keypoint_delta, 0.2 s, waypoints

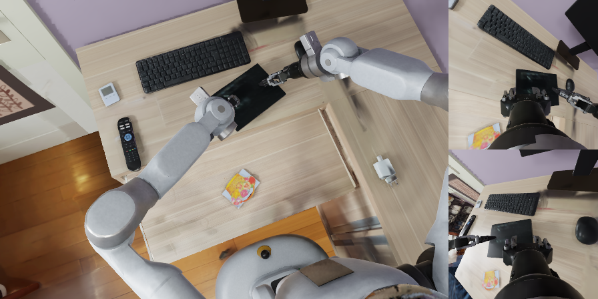R 147 1154 543, -56 82 14, 72 39 58, 59. L 17 1154 445, 12 89 43, 70 -39 60, 59. Camera 1302, 1 97 26, 100 -1 0

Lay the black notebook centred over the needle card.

R493491495499498498490498494 L508488502501498500506497508
